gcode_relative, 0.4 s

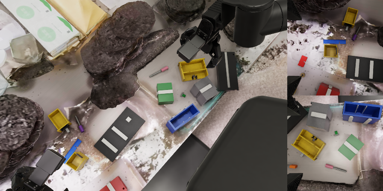R 309 -341 232, 0 0 -100, 100 0 0, 108. L 352 294 246, 19 -9 -98, -96 -21 -17, 108. Camera 178 68 946, 22 -23 -95, -72 -69 0

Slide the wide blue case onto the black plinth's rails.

T1 G91 G1 X0.5 Y0.3 Z0.2 A0.2 B-0.1 C-0.3 S108.0
T2 G91 G1 X-21.0 Y6.6 Z-6.6 A2.7 B5.3 C-5.7 S108.0
